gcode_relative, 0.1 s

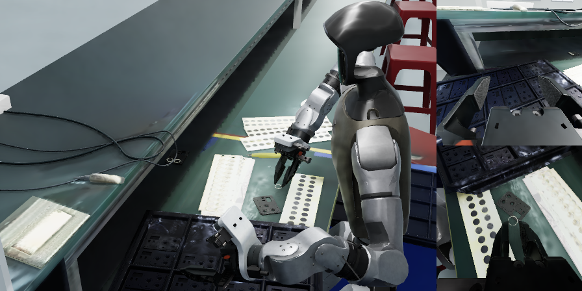R 157 -129 44, 36 58 -73, 86 -51 3, 16. L 295 280 152, 88 -36 -31, -37 -93 1, 82. Camera 176 995 764, 10 -87 -49, -99 -12 0

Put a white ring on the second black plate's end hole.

T1 G91 G1 X6.0 Y9.3 Z-0.1 A0.1 B-0.1 C0.3 S13.4
